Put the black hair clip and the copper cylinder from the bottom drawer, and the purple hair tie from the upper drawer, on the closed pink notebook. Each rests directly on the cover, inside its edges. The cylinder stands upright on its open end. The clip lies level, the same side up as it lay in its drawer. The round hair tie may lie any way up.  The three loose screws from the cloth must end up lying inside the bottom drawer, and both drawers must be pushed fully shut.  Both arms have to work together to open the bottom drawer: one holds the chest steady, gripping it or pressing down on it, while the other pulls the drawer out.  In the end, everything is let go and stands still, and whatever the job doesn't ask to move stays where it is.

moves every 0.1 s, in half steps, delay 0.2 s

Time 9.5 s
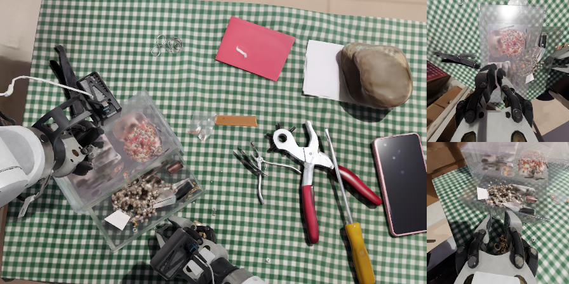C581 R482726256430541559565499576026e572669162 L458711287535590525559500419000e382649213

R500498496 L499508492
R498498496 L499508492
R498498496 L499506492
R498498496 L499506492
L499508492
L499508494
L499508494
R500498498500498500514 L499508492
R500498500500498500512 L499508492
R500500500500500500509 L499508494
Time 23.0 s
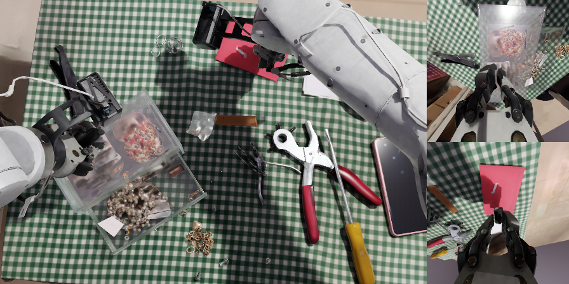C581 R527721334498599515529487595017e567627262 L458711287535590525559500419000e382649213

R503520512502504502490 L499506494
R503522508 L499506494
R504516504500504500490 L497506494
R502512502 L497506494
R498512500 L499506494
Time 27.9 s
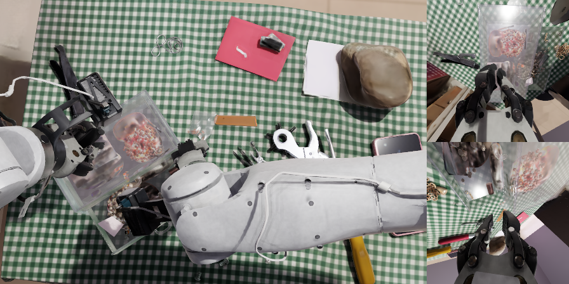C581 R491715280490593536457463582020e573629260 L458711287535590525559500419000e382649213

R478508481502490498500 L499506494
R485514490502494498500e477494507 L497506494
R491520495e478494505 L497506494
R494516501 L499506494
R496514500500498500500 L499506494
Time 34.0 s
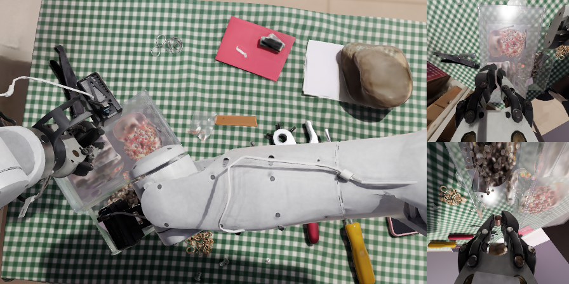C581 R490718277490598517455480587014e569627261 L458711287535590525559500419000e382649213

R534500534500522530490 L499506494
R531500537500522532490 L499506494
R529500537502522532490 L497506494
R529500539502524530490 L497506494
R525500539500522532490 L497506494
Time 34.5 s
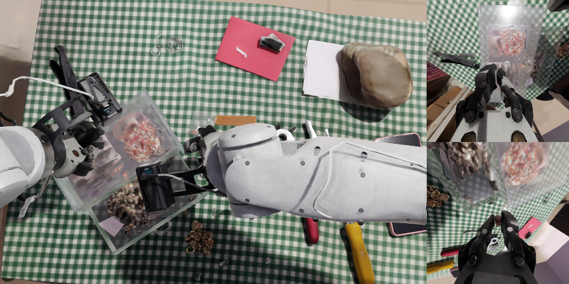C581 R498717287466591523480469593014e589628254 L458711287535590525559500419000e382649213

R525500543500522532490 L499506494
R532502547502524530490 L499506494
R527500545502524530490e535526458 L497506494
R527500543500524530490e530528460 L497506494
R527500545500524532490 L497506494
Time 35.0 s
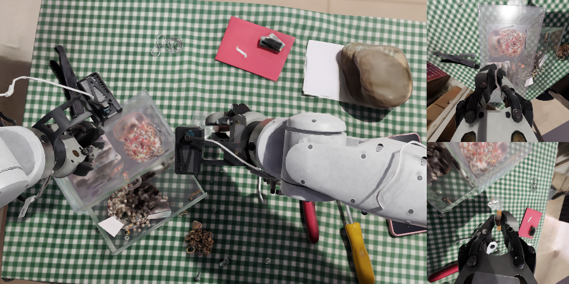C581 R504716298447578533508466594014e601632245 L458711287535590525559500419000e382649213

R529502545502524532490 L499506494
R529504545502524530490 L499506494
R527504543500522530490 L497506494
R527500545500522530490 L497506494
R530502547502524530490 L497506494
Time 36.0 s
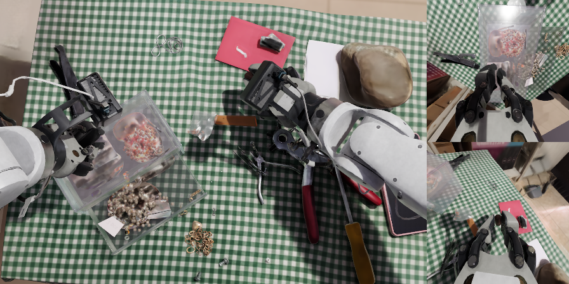C581 R518714321430540560559484579014e604644234 L458711287535590525559500419000e382649213

R521516540501520528490e469542492 L497506494
R516526534500516520490e463544494 L497506494
R509526521500512514490 L497506494
R502522514501506508490 L499506494
R496524504 L499506494
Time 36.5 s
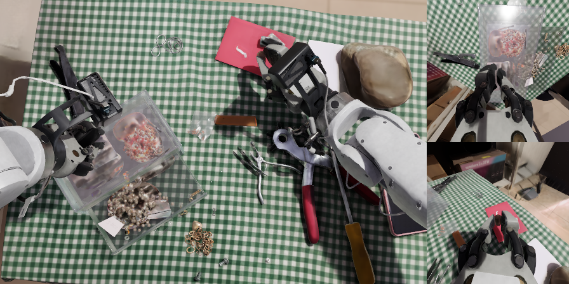C581 R523717330433525570572498569013e598651232 L458711287535590525559500419000e382649213

R496522502 L497506494
R496518502 L497506494
R496516502 L497506494
R496514500 L497506494
R496516498 L497506494
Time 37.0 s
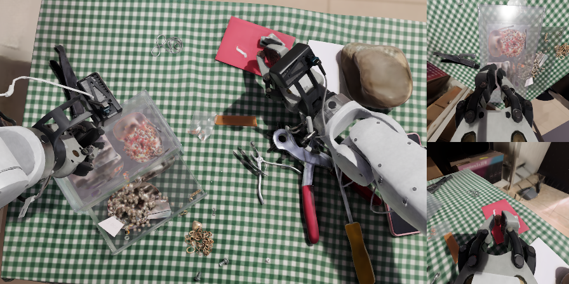C581 R523722331433524571573499569013e593655233 L458711287535590525559500419000e382649213

R496516498 L497506494
R498510498 L499506494
R498504498 L497506494
L497506494
R498502498500500500514 L497506494
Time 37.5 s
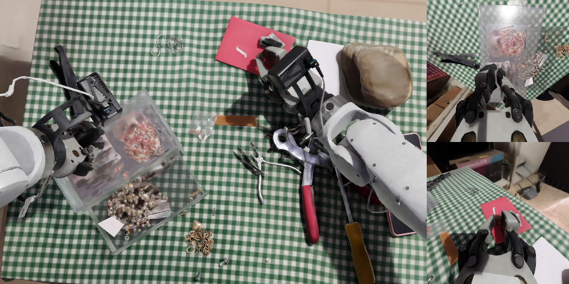C581 R523725331434524571573499569013e591656234 L458711287535590525559500419000e382649213

R498500500500500500511 L497506494
R498500500500500500509 L499506494
L499506494
L497506494
L497506494
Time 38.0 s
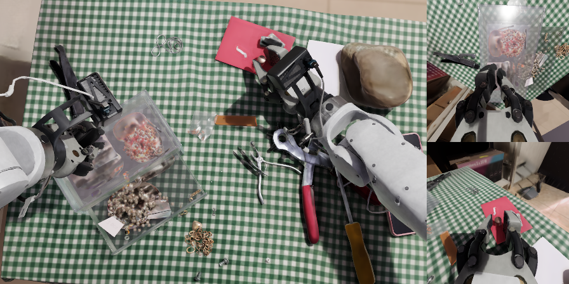C581 R522725331433524571573499569023e593655233 L458711287535590525559500419000e382649213

L497506494
L497506494
L499506494
L497506494
L497506494
L499506494
L499506494
L497506494
R512494486 L497506494
R523486475 L497506494
R524462463498498496500 L497506494
R515438458497494494500 L499506494
R500448450498484486500 L497506494
R491476441499476476500 L497506494
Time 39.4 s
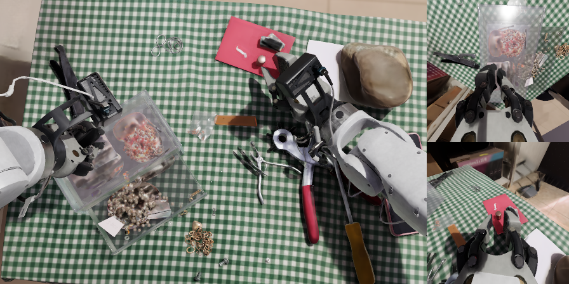C581 R526720326434527570572498569023e599652230 L458711287535590525559500419000e382649213

R484494433497474472500 L497506494
R484496435497474474500 L497506494
R482494436497474474500e524478485 L499506494
R484496435497476472500e522480485 L497506494
R483494438497476474500 L497506494
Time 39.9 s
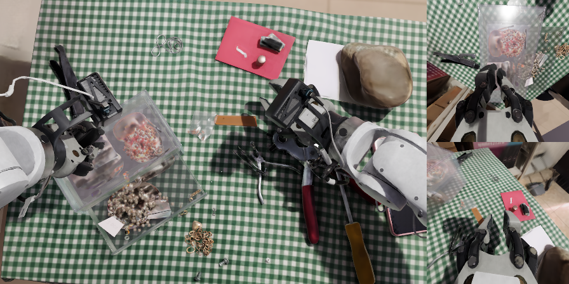C581 R523717308429547552552485584023e611642226 L458711287535590525559500419000e382649213

R482496436497474474500 L499506494
R483496438497474474500 L497506494
R483496438497474474500 L497506494
R482496436497474474500 L499506494
R482498436497474474500 L497506494
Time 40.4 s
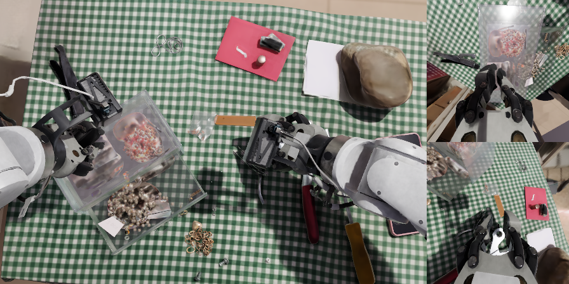C581 R520718294433564537531479593023e614637225 L458711287535590525559500419000e382649213

R482500436497474474500 L497506494
R480500436497474474500 L499506494
R478500436497474474500e489510511 L497506494
R478502436497474474500e484514514 L497506494
R476502434497474474500 L499506494
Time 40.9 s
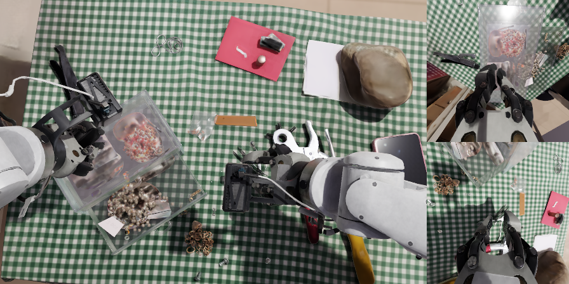C581 R516720276447583519500478598023e613636228 L458711287535590525559500419000e382649213

R476504432497474474500 L497506494
R476504434495474474500 L497506494
R478504434495474474500 L497506494
R478504436497472474500 L497506494
R479504438497474476500 L499506494
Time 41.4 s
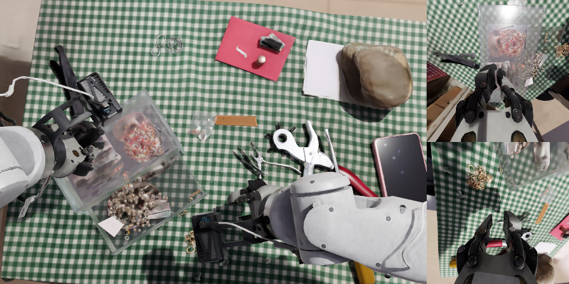C581 R513722261465593507477484596023e607638234 L458711287535590525559500419000e382649213

R483500460498484486500e470520516 L499506494
R486500465497486488500e473518511 L497506494
R490504465496486486500 L497506494
R486504465499486488500 L497506494
R493504471499488490500 L497506494
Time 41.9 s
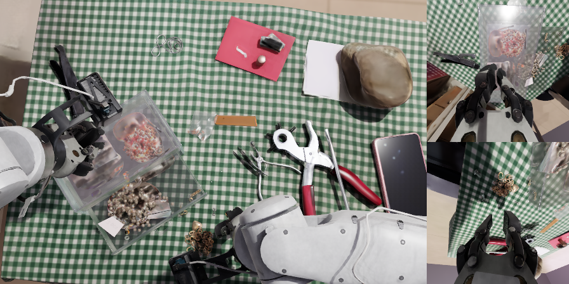C581 R509723248483598499458493591023e598642241 L458711287535590525559500419000e382649213

R494502481497494494500 L497506494
R496502484498494496500e482490520 L497506494
R496502486499494494500e481486524 L499506494
R497500488501494494500 L499506494
R495500489499494494500 L497506494
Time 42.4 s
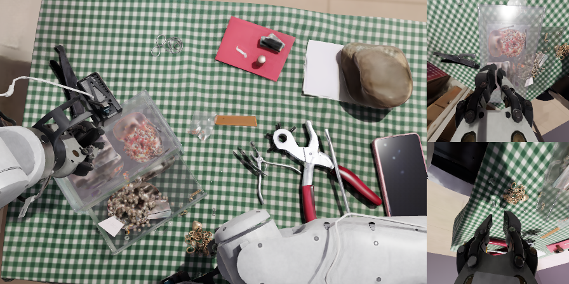C581 R508724243490599497452498588023e592643245 L458711287535590525559500419000e382649213

R496502486499494494500 L497506494
R497502488499494494500e475482525 L497506494
R497502490e481476526 L497506494
L499506494
L499506494
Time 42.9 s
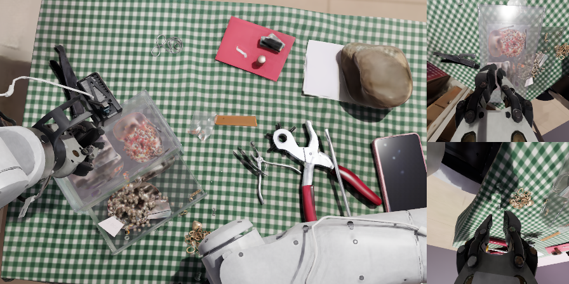C581 R507725239494600496448501585023e587642249 L458711287535590525559500419000e382649213

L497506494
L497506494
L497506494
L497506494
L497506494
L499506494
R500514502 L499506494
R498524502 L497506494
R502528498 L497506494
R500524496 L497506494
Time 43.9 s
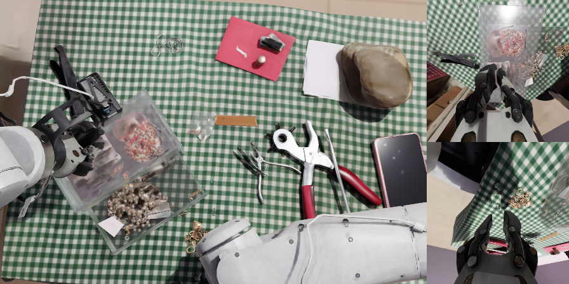C581 R507727241494600497448500585023e586640250 L458711287535590525559500419000e382649213

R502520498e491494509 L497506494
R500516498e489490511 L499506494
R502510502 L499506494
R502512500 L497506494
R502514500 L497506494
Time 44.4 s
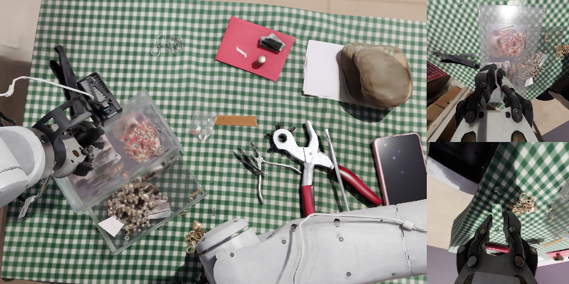C581 R507731240494600496448501585023e584641251 L458711287535590525559500419000e382649213

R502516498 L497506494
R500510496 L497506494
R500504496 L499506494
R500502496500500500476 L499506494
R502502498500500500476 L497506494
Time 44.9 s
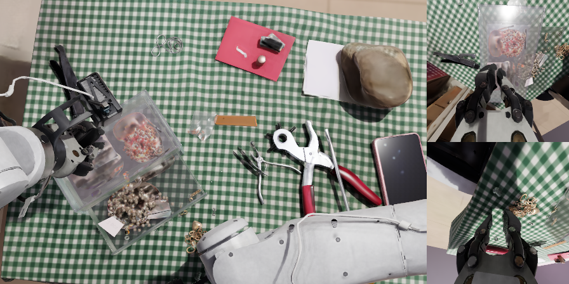C581 R507733240494600496448500585023e584641251 L458711287535590525559500419000e382649213

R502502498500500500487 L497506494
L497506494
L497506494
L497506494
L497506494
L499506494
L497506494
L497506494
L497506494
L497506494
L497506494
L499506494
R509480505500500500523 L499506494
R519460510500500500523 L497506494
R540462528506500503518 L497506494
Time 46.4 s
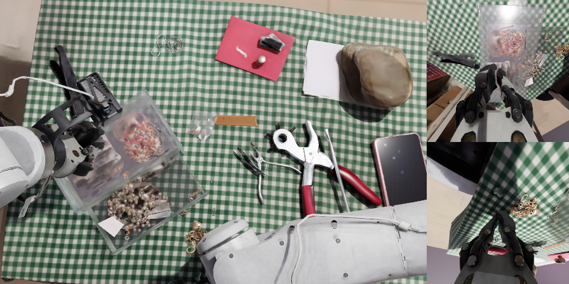C581 R508733240495600496448501585004e586640250 L458711287535590525559500419000e382649213

R555476538511500507500 L497506494
R554488530508502503500 L497506494
R545492523506502503500 L499506494
R539494522506500503500 L497506494
R541496519506500501500 L497506494
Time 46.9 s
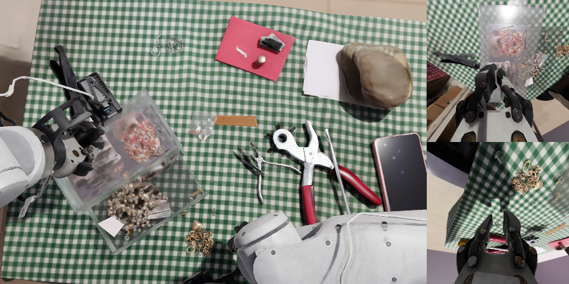C581 R518727246490600502448494585022e597634247 L458711287535590525559500419000e382649213

R530498517506500501500 L497506494
R524498513 L499506494
R520498512502500502500 L499506494
R515496510 L497506494
R515498508504500502500 L497506494
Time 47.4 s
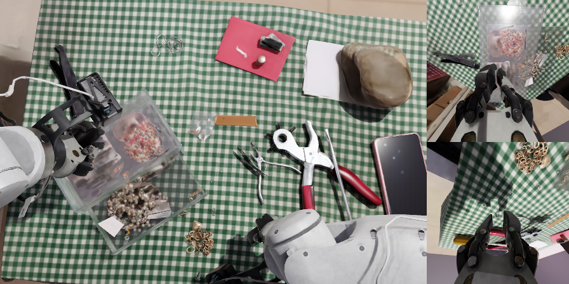C581 R525727249489599506449489585022e604631243 L458711287535590525559500419000e382649213

R513498509 L497506494
R515498508 L497506494
R513498511502500502500 L497506494
R509498507 L499506494
R504498502 L499506494
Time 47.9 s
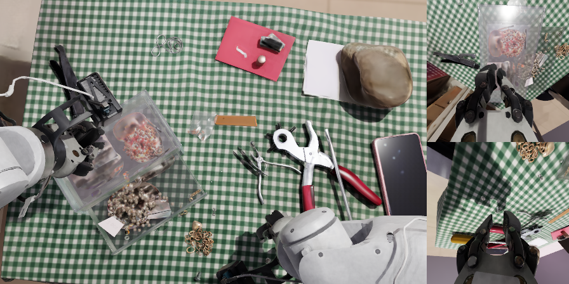C581 R528726251487599508449487585022e607629240 L458711287535590525559500419000e382649213

L497506494
L497506494
L497506494
L497506494
L497506494
L497506494
L499506494
R500512502 L499506494
R500522502 L497506494
R502526500 L497506494
R502522498 L497506494
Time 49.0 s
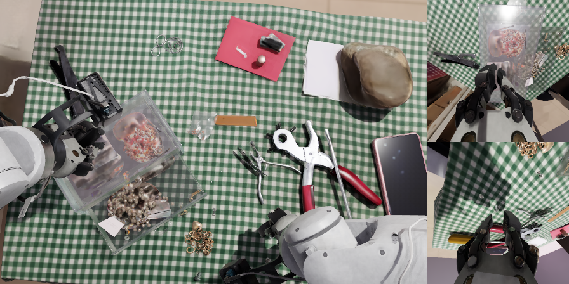C581 R529728252487599508449486585022e608629240 L458711287535590525559500419000e382649213

R500516498 L497506494
R500514498 L497506494
R500516500 L497506494
R502518500 L497506494
R502516498 L497506494
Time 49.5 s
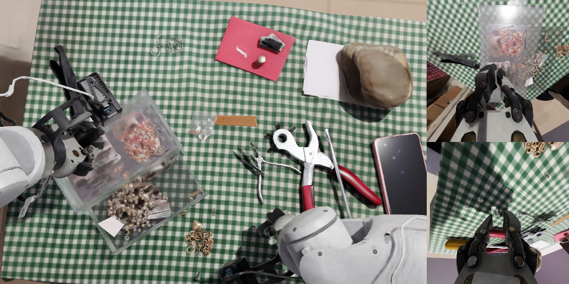C581 R529732252487599508449486585022e607631240 L458711287535590525559500419000e382649213

R500510498 L497506494
R500506498 L499506494
R502506498500502498477 L497506494
R502506498500502498477 L497506494
R502504500500500500488 L497506494
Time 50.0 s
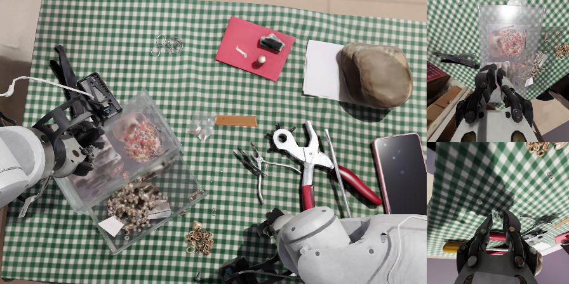C581 R529733252487599508449486585012e606632240 L458711287535590525559500419000e382649213

R502504500498500500490 L497506494
R504504498498502500490 L499506494
R504504500500502500490 L497506494
R504504500 L497506494
R504504498 L497506494
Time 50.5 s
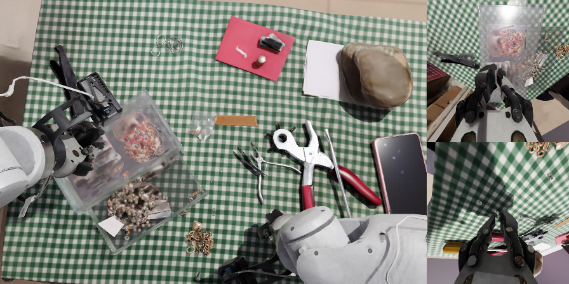C581 R528733252487599508449486585010e606631240 L458711287535590525559500419000e382649213

R504504498 L497506494
R504504498 L497506494
R504504498 L497506494
R504502498 L497506494
R504502498 L497506494
R504504498 L499506494
R504504498 L497506494
R504478498 L497506494
R504452498 L497506494
R474448515504498502490 L497506494
R445460533508498503490 L499506494
R436470534508498503490 L497506494
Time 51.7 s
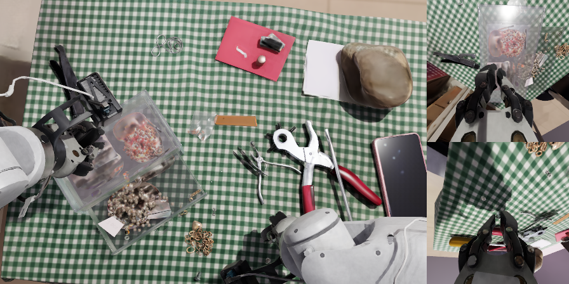C581 R528727252488599508449487585010e605630241 L458711287535590525559500419000e382649213

R436478536506498503490 L497506494
R434484538508498503490 L497506494
R432484540508498503490e451524526 L497506494
R454490522e471520511 L497506494
R454492522504500504490 L497506494
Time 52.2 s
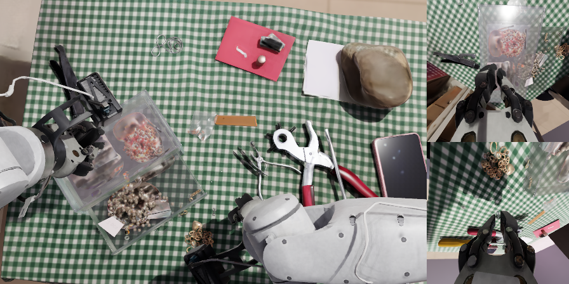C581 R512722260486598514448480583010e596632249 L458711287535590525559500419000e382649213

R443490527506498501490 L499506494
R430484535508498503490 L497506494
R454490522506500503490 L497506494
R456490521504500504490 L499506494
R445490529506498501490 L497506494
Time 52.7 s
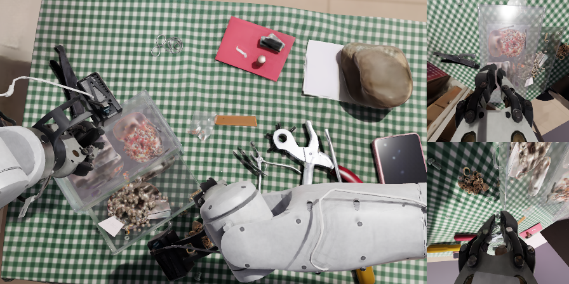C581 R500720266484597519448475581010e585635253 L458711287535590525559500419000e382649213

R430484537508498503490 L497506494
R454490522 L497506494
R460508521504500502490 L497506494
R458522523 L497506494
R460520519502498502490 L497506494
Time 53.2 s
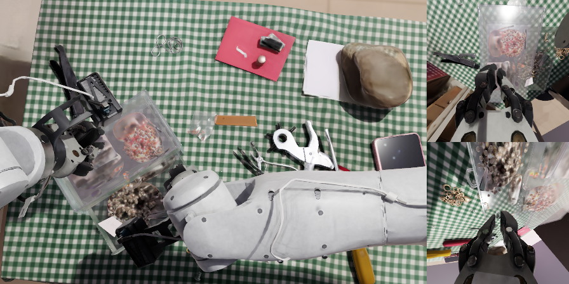C581 R489719272483596524447471580010e576636256 L458711287535590525559500419000e382649213

R479524511 L497506494
R493530505 L497506494
R498530502 L497506494
R498524500 L499506494
R498518500e497518490 L499506494
